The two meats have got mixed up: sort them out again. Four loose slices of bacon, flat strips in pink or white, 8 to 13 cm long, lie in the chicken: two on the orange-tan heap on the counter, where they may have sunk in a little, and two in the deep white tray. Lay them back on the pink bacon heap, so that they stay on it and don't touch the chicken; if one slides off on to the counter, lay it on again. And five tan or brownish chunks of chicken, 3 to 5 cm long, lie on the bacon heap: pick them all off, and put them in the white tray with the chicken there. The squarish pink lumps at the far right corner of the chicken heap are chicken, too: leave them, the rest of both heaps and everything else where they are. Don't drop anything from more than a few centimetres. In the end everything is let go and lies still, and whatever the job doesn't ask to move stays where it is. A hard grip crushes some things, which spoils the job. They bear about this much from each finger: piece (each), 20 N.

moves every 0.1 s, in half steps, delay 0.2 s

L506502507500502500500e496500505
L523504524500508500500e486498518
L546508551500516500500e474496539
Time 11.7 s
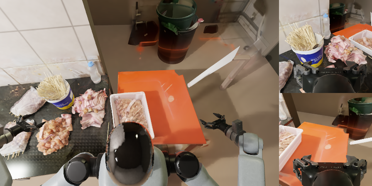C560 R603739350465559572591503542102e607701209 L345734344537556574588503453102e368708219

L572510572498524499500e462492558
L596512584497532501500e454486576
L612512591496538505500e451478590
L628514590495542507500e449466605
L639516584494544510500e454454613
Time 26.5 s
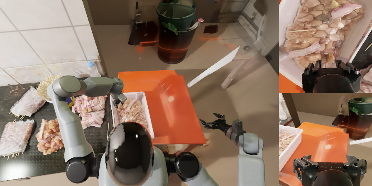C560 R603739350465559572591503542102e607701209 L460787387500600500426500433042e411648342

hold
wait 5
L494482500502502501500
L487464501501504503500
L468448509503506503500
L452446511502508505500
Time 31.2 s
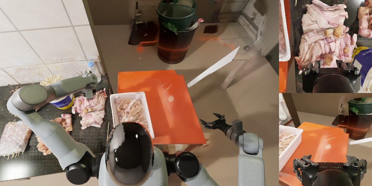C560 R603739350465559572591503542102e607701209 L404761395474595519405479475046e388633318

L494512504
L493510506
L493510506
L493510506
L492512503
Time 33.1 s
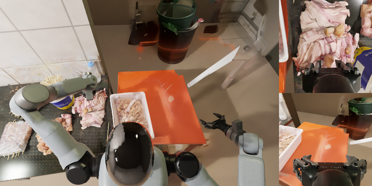C560 R603739350465559572591503542102e607701209 L403765396475595519405480475040e388635320

L497498501500500500494
L497496501500500500494
L499496502502500501494
L499498502502500501494
L500500500500500500494
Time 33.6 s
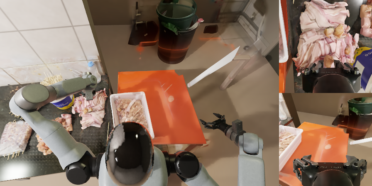C560 R603739350465559572591503542102e607701209 L403765396475595519405480475031e388635320

L500500500500500500494
L500500500500500500494
L500500500500500500495
L500498500500500500507
L501494498
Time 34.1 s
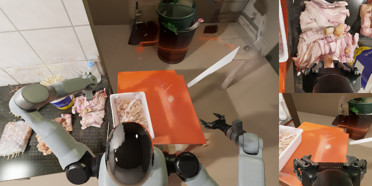C560 R603739350465559572591503542102e607701209 L403765396475595519405480475027e388635320

L503484497
L507478494
L507458494
L508440497
L506458502
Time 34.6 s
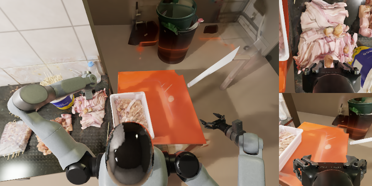C560 R603739350465559572591503542102e607701209 L403762396475595519405480475027e388634318

L504486501
hold
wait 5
L513496501
L523494503
L547506506498498495500
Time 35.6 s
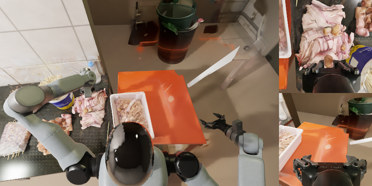C560 R603739350465559572591503542102e607701209 L404755395475595519405480475027e388631315

L562522506493498491500
L565526511492498488500
L539514511497498492500
L539516511498498495500
L557524508495498491500
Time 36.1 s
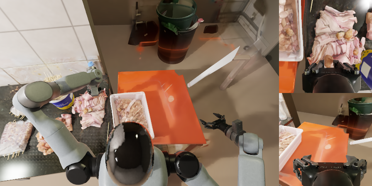C560 R603739350465559572591503542102e607701209 L416758395480597514405484475027e393631321

L569528511493498491500
L541516510496498494500
L541516510498498495500
L555524509495498491500
L567530510493498491500
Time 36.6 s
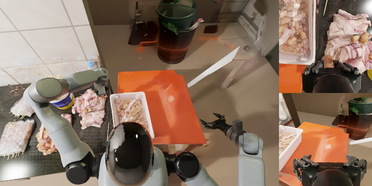C560 R603739350465559572591503542102e607701209 L428763396485598510404488474027e399634327

L539516509499498493500
L541516510499498493500
L555526509494498489500
L567534510492498488500
L539520511496498494500
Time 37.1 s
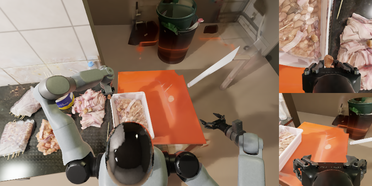C560 R603739350465559572591503542102e607701209 L442769397493600504404494472027e405639334

L532528511500498496500
L539546509500498496500
L538544502
L524548505499500497500e502546522
L516560509e497556525
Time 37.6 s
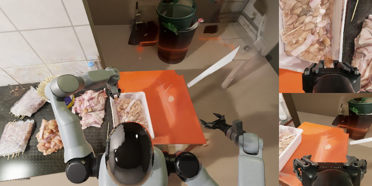C560 R603739350465559572591503542102e607701209 L453778398498600500404498471027e410646341

L508564501497496497500
L507556503
L505554509
L503542503
L497528503
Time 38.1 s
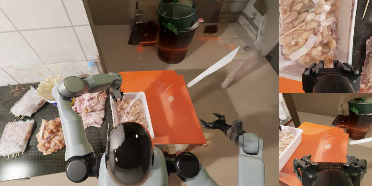C560 R603739350465559572591503542102e607701209 L457792399500600499404500471027e412656346

L497512507502500501516
L499506504502500501516e493512501
L499502504502500501511e491510501
hold
hold
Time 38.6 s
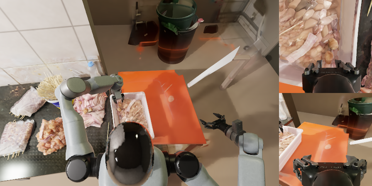C560 R603739350465559572591503542102e607701209 L457796400499600500404499471041e412660347

hold
hold
L500490500
L500478500
L501452503
L502434501
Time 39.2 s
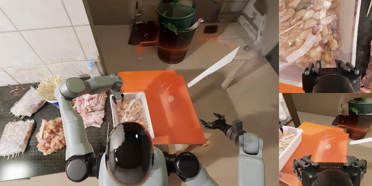C560 R603739350465559572591503542102e607701209 L457796399499600500404499471042e411660347

L503456503
L502486501
hold
hold
hold
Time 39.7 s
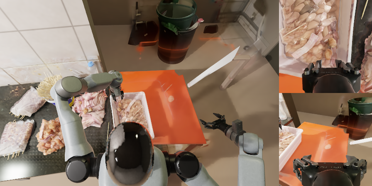C560 R603739350465559572591503542102e607701209 L457787400499600500404499471042e409654344

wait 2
L490482498
L482464497501500498500
L463452496506500496500
L446450489506500496500
L438460484507498492500
L441466487511498489500
L440472484510500491500
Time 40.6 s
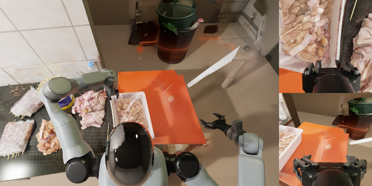C560 R603739350465559572591503542102e607701209 L448777398502600503404503471042e400649337

L444472484509500493500
L442472483508500490500
L441472485508500490500
L441472487509498493500
L442470488509500493500
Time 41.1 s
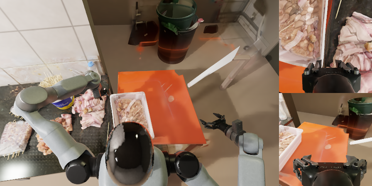C560 R603739350465559572591503542102e607701209 L433770395510599511405513471042e382646323

L443472486509500493500
L441474487510498491500
L441474487511498489500
L440474489511498489500
L440482489510500491500e461534426
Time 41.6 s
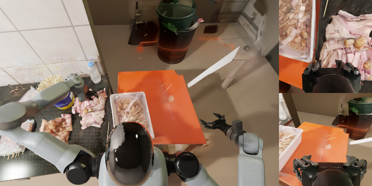C560 R603739350465559572591503542102e607701209 L415763391517596520407522471042e365651302

L435488489509500493500e466538430
L434492486507498492500
L437498492510496491500
L439502495510496491500
L451504493507498492500e495506459
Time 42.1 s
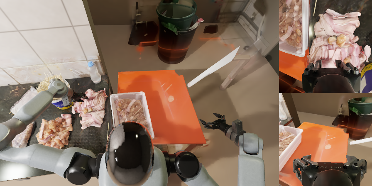C560 R603739350465559572591503542102e607701209 L401760387523593527409530473042e355661284

L460500499507498494500
L464500498
L475506498503498499500e505478493
L478510500e505474498
L478510500
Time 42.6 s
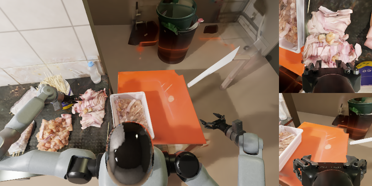C560 R603739350465559572591503542102e607701209 L390761385529590533411538474042e352666274

L482508501502500501500
L486504503e510464506
L487506501e516450513
L481508499501498503500
L484512498
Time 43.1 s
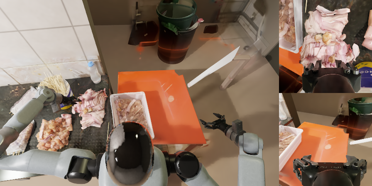C560 R603739350465559572591503542102e607701209 L387763385530589534412539475042e353661274

L491504501e510472508
L494496504e511470511
L493498501
hold
L497500503
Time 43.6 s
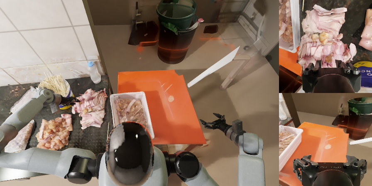C560 R603739350465559572591503542102e607701209 L385765385529589535411539474042e355656276

L497500503
L497498503
L499496504
hold
hold
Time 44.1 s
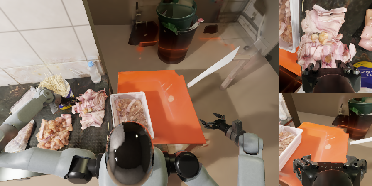C560 R603739350465559572591503542102e607701209 L384765385529589534412539474042e355656276

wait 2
L503504503500500506500
L504508506497498512500
L510508502496498511500e529446540
L510510502496498511495e534442544
L505514498496498511495
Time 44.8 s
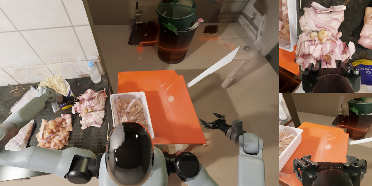C560 R603739350465559572591503542102e607701209 L384765386524591535410535473042e356654279

L506516496494500509500
L506512500e519478527
L506510502e516480524
L500512500
L499516497
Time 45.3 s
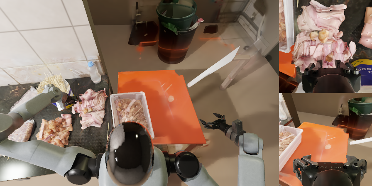C560 R603739350465559572591503542102e607701209 L386767387517593533408527471037e363644288

L499514502
L501510503e512488518
L501510503e514486519
L499514502
L500516500
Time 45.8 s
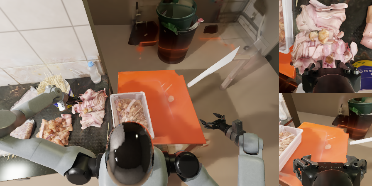C560 R603739350465559572591503542102e607701209 L387770388517593532408527471037e364643291

L501506503
L500500500
L500500500
hold
hold
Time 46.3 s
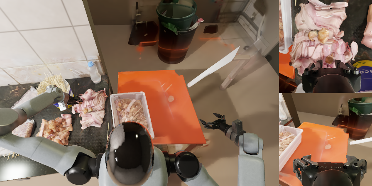C560 R603739350465559572591503542102e607701209 L387772389517593532408527471037e365642293

L499498497500500500495
L499496497500500500495
L499498497500500500494
L501500498500500500494
L501500498500500500494
L501500498500500500494
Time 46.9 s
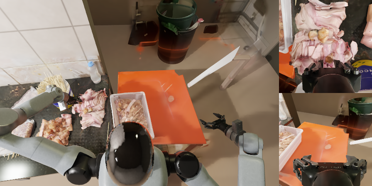C560 R603739350465559572591503542102e607701209 L386771389517593532408527471032e365642293

L501500498500500500494
L501500498500500500494
L501500498500500500494
L501502498500500500494
L501502498500500500494
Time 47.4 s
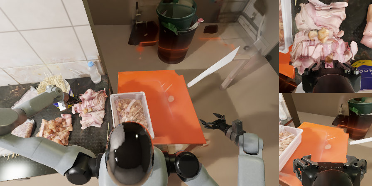C560 R603739350465559572591503542102e607701209 L386771389517593532408527471024e365642293

L501502498500500500494
L499502497500500500495
L499500497500500500507
L499498497
L501494498
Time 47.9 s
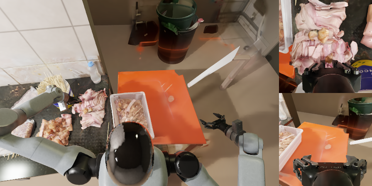C560 R603739350465559572591503542102e607701209 L386771389517593533408527471022e365642293

L498486495
L494478493
L495456496e522462489
L497438497e531448487
L497456501
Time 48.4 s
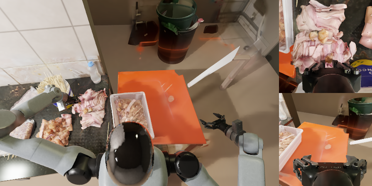C560 R603739350465559572591503542102e607701209 L386768388517593533408527471022e365641291

L498488499
L500502496
hold
hold
hold
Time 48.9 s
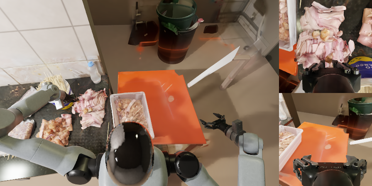C560 R603739350465559572591503542102e607701209 L385761387517593533408527471022e370634289

L506488500
L511476500
L536464495494500504500
L560458490491500505500e561438520
L577472490491502505500e564444528
L572496488491502505500
L557508486494502504500
